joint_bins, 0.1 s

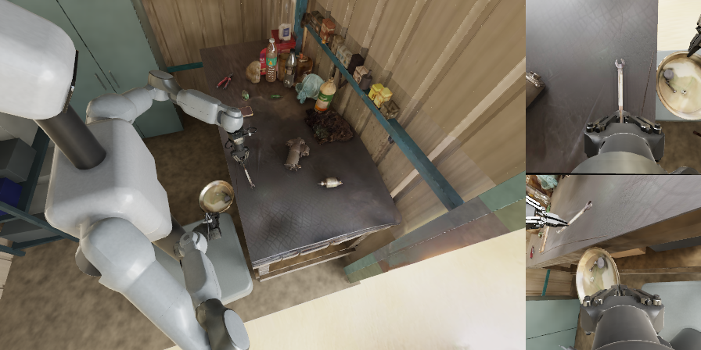R joints -14 36 -88 125 109 25 23, 229 24 -33, 35 64 -68, 4 -74 -67, 6. L joints 5 -33 44 -103 -2 38 63, 422 188 37, 7 -26 -96, -100 0 -7, 8. Camera 274 -469 995, 19 51 -84, 94 -35 0

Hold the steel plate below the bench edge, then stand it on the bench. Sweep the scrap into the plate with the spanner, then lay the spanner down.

131 120 127 135 127 125 128 0 128 126 129 132 128 126 128 0
